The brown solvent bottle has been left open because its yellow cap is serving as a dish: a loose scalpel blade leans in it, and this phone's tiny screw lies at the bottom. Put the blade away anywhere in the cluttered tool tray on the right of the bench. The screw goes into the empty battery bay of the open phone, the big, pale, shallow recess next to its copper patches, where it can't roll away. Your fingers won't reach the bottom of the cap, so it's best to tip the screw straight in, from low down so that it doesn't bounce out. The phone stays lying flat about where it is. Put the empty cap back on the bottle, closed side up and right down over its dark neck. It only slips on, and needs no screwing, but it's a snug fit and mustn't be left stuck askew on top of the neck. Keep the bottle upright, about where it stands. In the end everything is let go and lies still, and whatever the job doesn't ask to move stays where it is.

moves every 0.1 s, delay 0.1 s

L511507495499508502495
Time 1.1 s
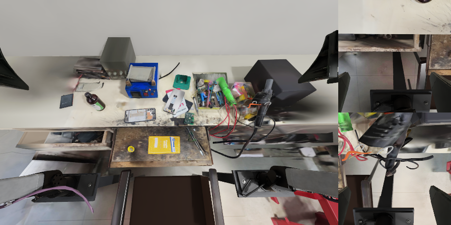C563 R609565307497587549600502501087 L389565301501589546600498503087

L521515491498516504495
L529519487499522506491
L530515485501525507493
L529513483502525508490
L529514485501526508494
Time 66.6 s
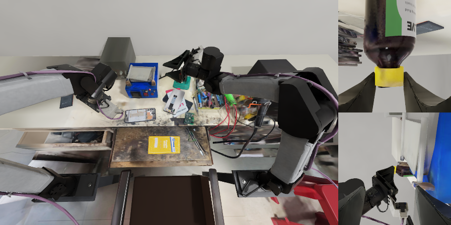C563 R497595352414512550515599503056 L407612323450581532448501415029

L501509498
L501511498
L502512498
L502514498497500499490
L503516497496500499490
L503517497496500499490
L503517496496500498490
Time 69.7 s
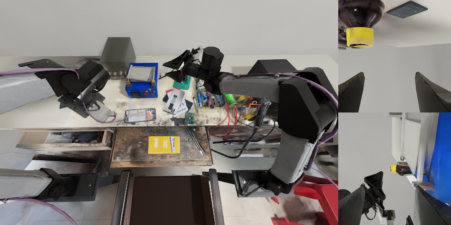C563 R497595352414512550515599503056 L405601315448579531449500414055

L502490491504500499500
L502491494504500499500
L502492496503500499500
L502492496503501499500
L503492496503501499500
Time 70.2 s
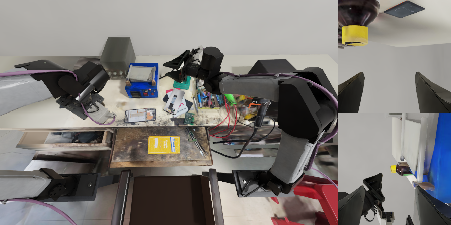C563 R497595352414512550515599503056 L405600313447579531449500414055

L503492496504501499500
L503492496504501499500
L503492496503501499500
L503492497503501499500
L503492497504501499500
L503492497504501499500
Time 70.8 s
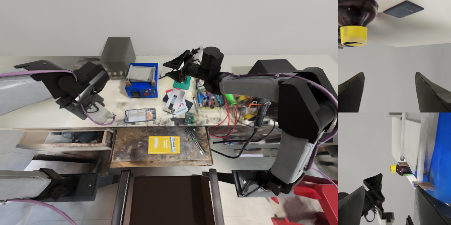C563 R497595352414512550515599503056 L404600313447579531449500414055

L503492497504501499500
L503492497503501499500
L503492497503501499500
L503492497504501499500
L503492498504501499500
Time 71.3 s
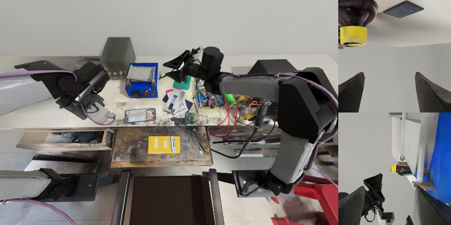C563 R497595352414512550515599503056 L404600313447579531449500414055

L503492497503501499500
L503492497503501499500
L503492497504501499500
L503492498504501499500
L503492497503501499500
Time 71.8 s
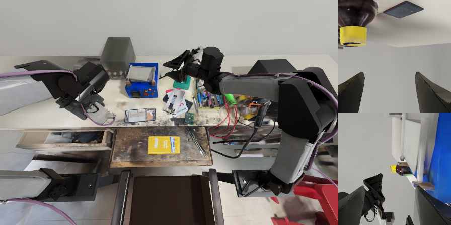C563 R497595352414512550515599503056 L404600313447579531449500414055

L503492497503501499500
L503492497504501499500
L503492498504501499500
L503492497503501499500
L503492497503501499500
L503492497504501499500
L503491498504501499500
L503492497503501499500
L503492497503501499500
L503491498504501499500
L503491498504501499500
L503491498504501499500
L503492497504501499500
L503491497504501499500
done
